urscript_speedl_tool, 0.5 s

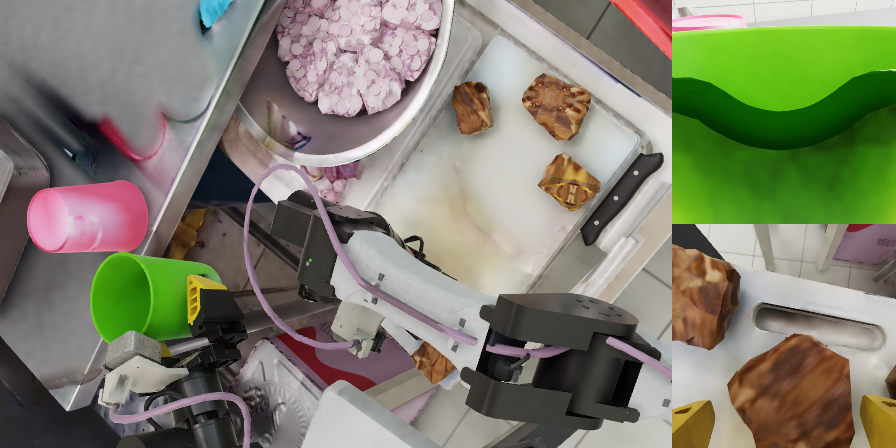R -464 914 -146, -16 89 -42, -92 2 39, 75. L -653 698 -145, -48 15 86, 87 -1 49, 88. Camera 960, -53 85 -6, 85 53 0

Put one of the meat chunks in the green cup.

speedl(in_tool([-0.001, -0.002, 0.005, 0.01, 0.00, 0.01]), a=5) # right
rq_move(49) # right
speedl(in_tool([0.000, 0.000, 0.000, 0.00, 0.00, 0.00]), a=5) # left
rq_move(127) # left
